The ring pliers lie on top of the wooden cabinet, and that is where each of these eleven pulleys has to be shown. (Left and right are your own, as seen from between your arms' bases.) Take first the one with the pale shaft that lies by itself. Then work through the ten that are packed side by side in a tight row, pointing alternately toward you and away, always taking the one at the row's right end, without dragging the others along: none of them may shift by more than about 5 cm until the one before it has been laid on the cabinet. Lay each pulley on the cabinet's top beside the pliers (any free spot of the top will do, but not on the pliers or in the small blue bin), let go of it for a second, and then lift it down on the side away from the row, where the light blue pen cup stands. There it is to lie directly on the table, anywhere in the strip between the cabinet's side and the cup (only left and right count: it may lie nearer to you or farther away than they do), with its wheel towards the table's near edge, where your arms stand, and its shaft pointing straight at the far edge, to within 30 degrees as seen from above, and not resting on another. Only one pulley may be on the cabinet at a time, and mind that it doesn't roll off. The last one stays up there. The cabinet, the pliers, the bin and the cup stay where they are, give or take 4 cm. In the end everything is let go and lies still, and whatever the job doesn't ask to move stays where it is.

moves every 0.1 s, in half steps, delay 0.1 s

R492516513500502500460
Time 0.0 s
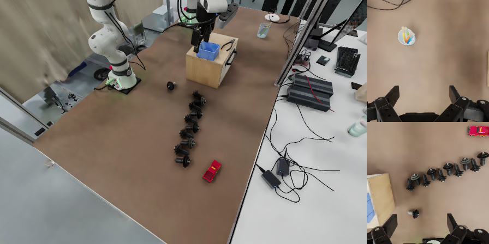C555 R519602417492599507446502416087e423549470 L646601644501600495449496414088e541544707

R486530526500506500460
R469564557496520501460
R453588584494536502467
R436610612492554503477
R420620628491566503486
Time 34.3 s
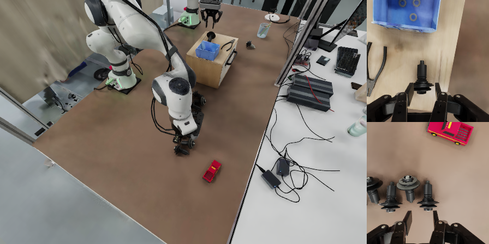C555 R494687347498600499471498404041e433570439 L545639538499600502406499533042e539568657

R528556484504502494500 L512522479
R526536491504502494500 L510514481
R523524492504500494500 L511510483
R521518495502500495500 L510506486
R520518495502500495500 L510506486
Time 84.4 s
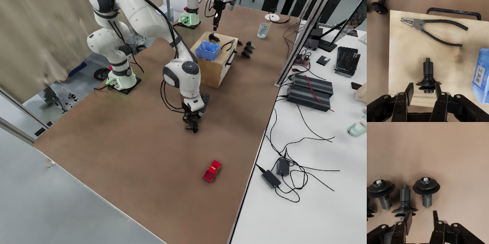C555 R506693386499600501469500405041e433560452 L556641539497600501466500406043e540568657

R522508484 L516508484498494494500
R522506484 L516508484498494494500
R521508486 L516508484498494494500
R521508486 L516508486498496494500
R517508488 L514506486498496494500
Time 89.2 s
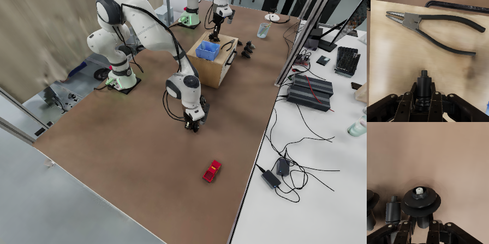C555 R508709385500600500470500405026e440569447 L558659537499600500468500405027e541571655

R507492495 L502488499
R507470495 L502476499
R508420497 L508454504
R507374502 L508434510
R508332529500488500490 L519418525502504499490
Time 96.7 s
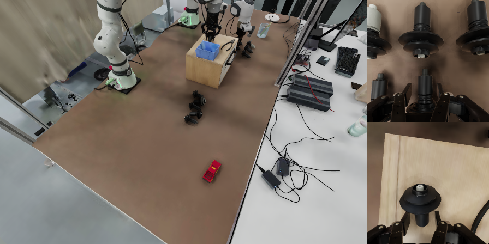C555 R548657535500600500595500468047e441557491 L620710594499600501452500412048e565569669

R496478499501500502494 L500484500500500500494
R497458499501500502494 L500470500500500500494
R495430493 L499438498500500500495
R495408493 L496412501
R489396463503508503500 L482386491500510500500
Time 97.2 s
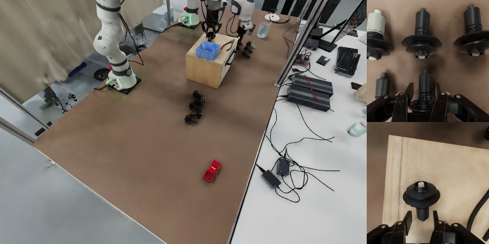C555 R547650534501600498595498468041e438555490 L620704594500600500452500412042e563566671

R482394436505514502500 L469372483501518502500
R471410394506524504500 L447368470501528502500
R462428363506532504500 L433370460501536502500
R453460343506538504500 L425378450501542502500
R446486335505542502500 L421386443503546501500
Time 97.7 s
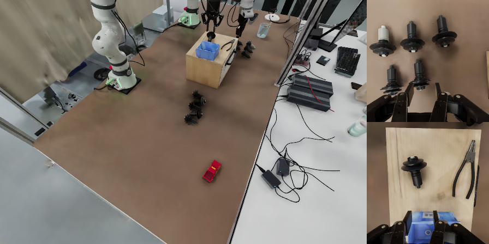C555 R544634514501600498588498452041e428549488 L613680588500600499438500422042e555558677

R440512335505546502500 L420392437503550501500
R441526338504550501500 L423394432502554499500
R445540345506556498500 L424398429502556499500
R451548350505560496500 L425400427502558499500
R454556353505562496500 L425402425502560499500
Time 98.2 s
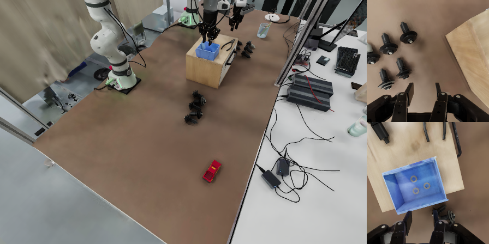C555 R534638479498600498567499426041e419546485 L596659577499600499415499448042e548553680

R457560354505564496500 L426402422502562499500
R460564357505564496500 L425406420504560499500
R463566358505566496500 L425408418503560497500
R465568360504564494500 L423414415503558497500
R470572360504564494500 L423422408503558497500
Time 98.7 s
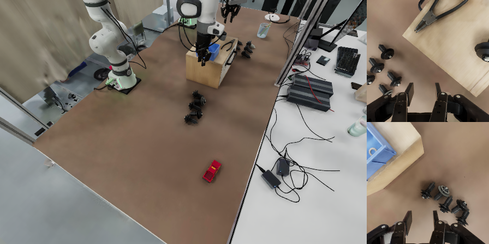C555 R524650448498600498532499405041e416545480 L578640565499600499401499484042e544553678

R475578358505562496500 L421436403503556497500
R479582357505560496500 L420448394503552497500
R484590357505556496500 L420470393504546499500
R485594357503552497500 L419488391502542499500
R487606362503548497500 L427518396502534499500
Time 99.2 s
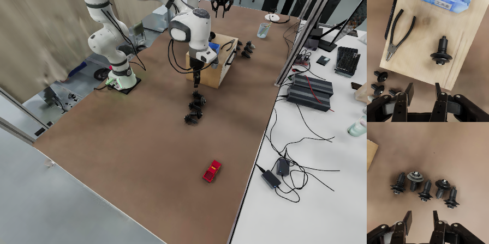C555 R515664419499600499496499400041e420548471 L558628550500600499402500518042e541558670

R491614365503544497500 L436540402502528499500
R501618387504536499500 L455558420502520499500
R510620409504528499500 L470566434502512499500
R522606441504518499500 L492562452502506499500
R530590466503510497500 L504552463
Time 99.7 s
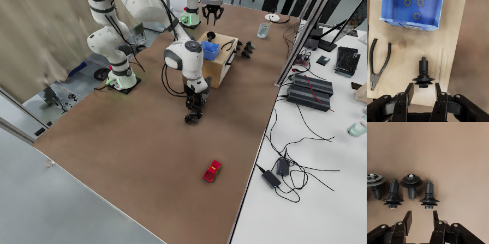C555 R508684400499600499475499403041e428554461 L546636540499600501405498532042e541565660

R531564480501506497500 L510540469
R531544487 L512530473
R528526488 L512522474
R526514489 L513516476
R525508491 L511512477
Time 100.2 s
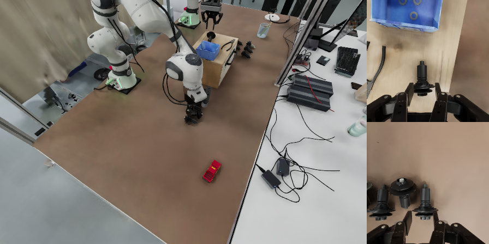C555 R509692398499600500473499404041e432558457 L546640539498600502405497532042e541568658

R525508491 L512512479
R523508492 L512512479
R521510493 L512512479
R515510495 L508510480
R508506497 L505508483
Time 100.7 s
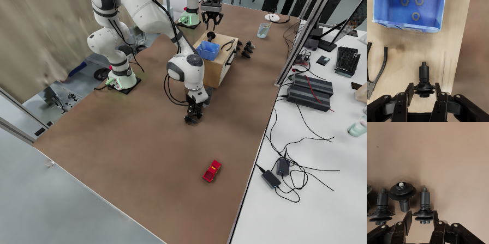C555 R512693397500600500472500404041e434559456 L547641537499600501406499533042e541569657

L502504489
L500500494
R498496501
R496496501 L498496501
R497496503 L499498503
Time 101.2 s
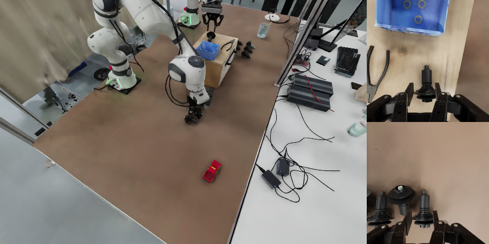C555 R513694397500600500472500404041e435560456 L548642535499600500405499533042e542570656

R497496503 L499500504
R497496503 L499500504
R497496503 L500500506
R497496503 L500500506
R497496503 L500500506
R497498503 L500500506
R497498503 L500500506
R497498503 L500500506
R497498503 L500500506
R495498504 L500500506
R495498504 L499500504
R494500502 L499500504
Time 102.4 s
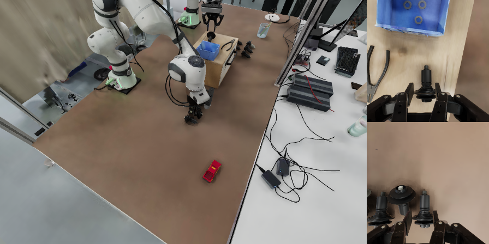C555 R513693397500600500472500404041e435560456 L547642535499600500405499532042e542570656

R496500501
R496502501
hold
hold
hold
hold
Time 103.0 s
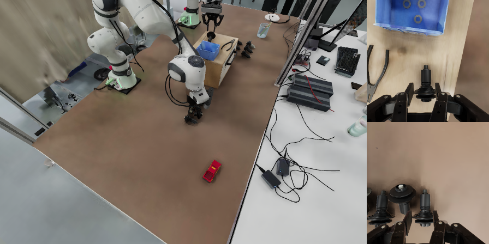C555 R512693397499600500472500404041e434559456 L547642536499600500405499532042e541570656

hold
hold
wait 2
R503520497 L502520499497498499500
R505540496499500496500 L504540499
R506564494 L504562499
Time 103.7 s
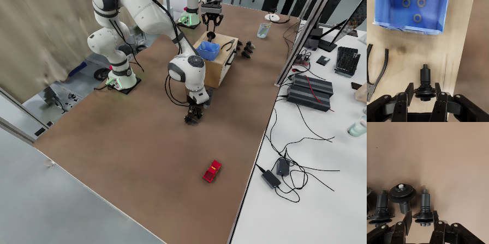C555 R512694398500600500472500404041e435560455 L547644536500600501405500532042e542570656

R508584493 L505576496
R508584493 L505570496
R509578490 L504560494
R511560490 L505546490
R513546489 L504536488
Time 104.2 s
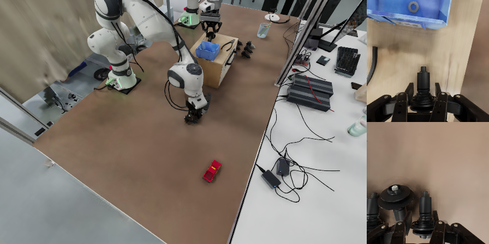C555 R511706398500600500472500404041e438563453 L547655538500600501405500531042e542570656

R514534486 L504528486
R514528486 L503524484
R511524490500500500500 L504518486
R508522493 L505516490498498501500
R510520492 L505512490
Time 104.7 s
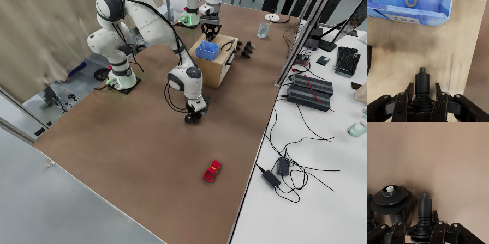C555 R511709398500600500472500404041e440565452 L547658538500600502405500531042e542570656

R510518492 L504510488
R510518492500500500460 L502508487496500501460
R510518492500500500460 L502508487496500501460
R510518492500500500461 L502506487496500501460
R510518492500500500468 L502508487498500501471
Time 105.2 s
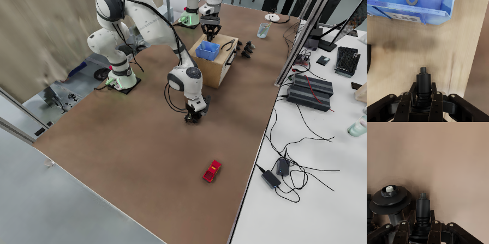C555 R511709398500600500472500404031e440565452 L548659538501600501405500531029e542570656

R510518492500500500468 L500508489498500501472
R511518494500500500468 L500506489498500501473
R507518495501500502472 L500506489498500501473
R501512497501500502474e506508494 L501506491
R501512497501500502474 L499506492
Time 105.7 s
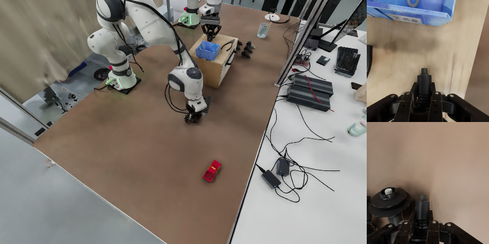C555 R512709398500600500472500404026e439565452 L548659538501600501405500531027e543570656

R501512497501500502474 L499506492
R501512497 L499506492
R501512497 L499506492
R501512497 L499506492
R501512497 L499506492
R501488497 L499492492
R501464497 L499478492
R503414501 L505456496498498501490
R503364503 L511434502500494500490
R509318526 L530416524501486502490
R514292550 L543406544503478501490
R521296590 L563410571503470503490
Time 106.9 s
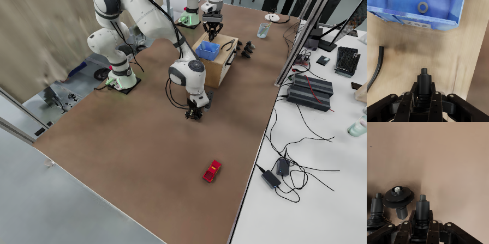C555 R514691398499600500472500404026e435560457 L552653537501600499403502525027e544568658

R524312617 L572420591503462503490
R527338641 L580446607506454504490
R526358652500504500490 L587470620506448504490
R524376659 L585496621505442502490
R523386662 L583514615503438503490
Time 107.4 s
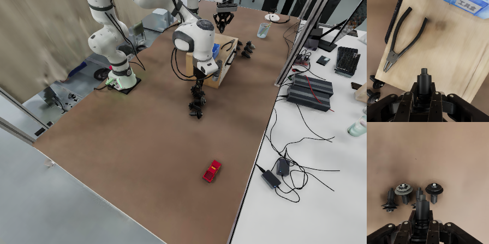C555 R523662422500600501472501404026e424550470 L572646550501600500400501497027e547562666

R524394663 L580532606501436502490
R526400665 L575544599499434503490
R531406665 L572554589499432503490
R535410666498506501490 L569560582497432503490
R541416666498506501490 L566566572497434503490
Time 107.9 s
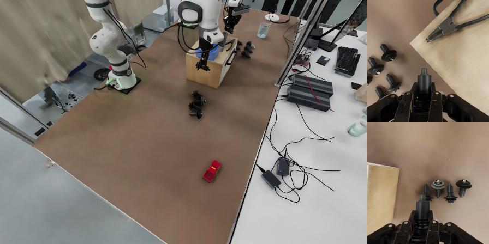C555 R531647454500600501472501404026e419546480 L591659564502600501410502457027e550559672

R544420667498506501490 L563570565497434503490
R546428666 L559578553497436503490
R550436665 L555588542497438503490
R554448665 L549598531497444503490
R560460663 L543604525498448505490
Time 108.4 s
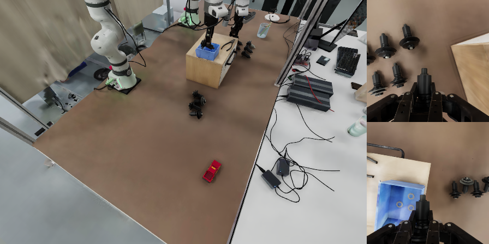C555 R540635489501600502471502404026e422547485 L605678574502600501433502426027e555562671

R564476662497504503490 L533604516498456505490
R567488661495506504490 L525600510497462503490
R569510658494506502490 L514586504497474503490
R570528656494504502490 L504570501497484503490
R562554629496504501490 L499550498499490503490
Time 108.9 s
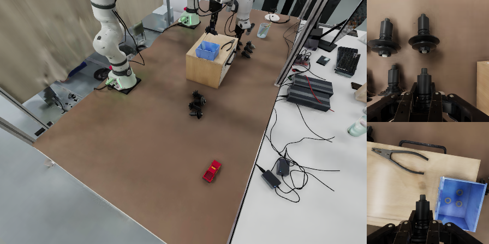C555 R549636523501600502470502405026e434552489 L610700577501600501449501414027e560569665

R555572602 L499536496498494501490
R543574557 L500522494
R536570525495504498490 L502516493
R527552503495504498490 L502508495
R520536495496502495490 L504504494
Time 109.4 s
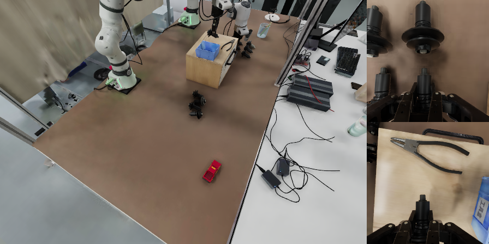C555 R554652537497600502469501405026e446560493 L609710577500600501451501413027e563574662

R515518495496502495490 L504498494
R512510492495502493490 L506496494
R509504490494502494490 L506498494
R507502489494502494490 L506502494
R504500488494502494490 L506502494
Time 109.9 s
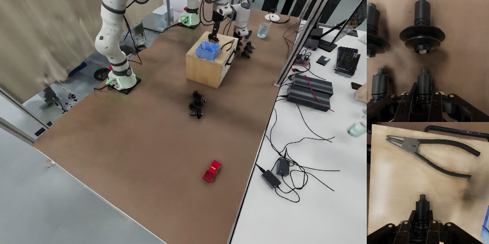C555 R556657537497600503469502405026e448562493 L609711577500600501451501413027e563575662

R504500488494502494490 L506502494
R504500488494502494490 L506502494
R504500488494502494490 L506502494
R504500488494502494490 L506502494
R504500488494500496490 L506502494
R504500488494500496490 L506502494
R504500488494500496490 L506502494
